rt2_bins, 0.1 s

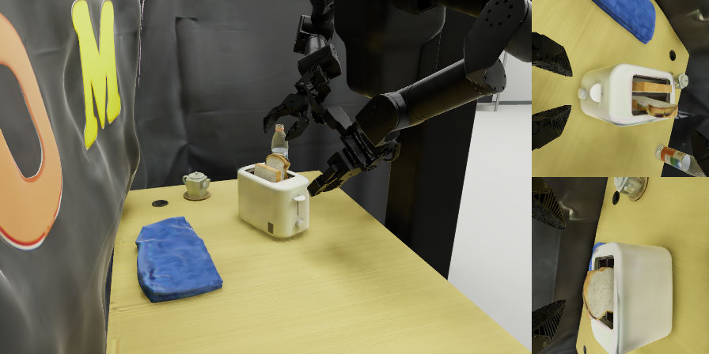R 238 -119 242, 71 28 -64, -38 92 -2, 95. L 184 132 164, 27 -59 -76, -91 -40 -1, 44. Camera 613 1130 618, -26 -90 -36, -96 28 0

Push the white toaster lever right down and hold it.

0 128 128 128 128 128 128 0 128 127 128 128 128 128 119
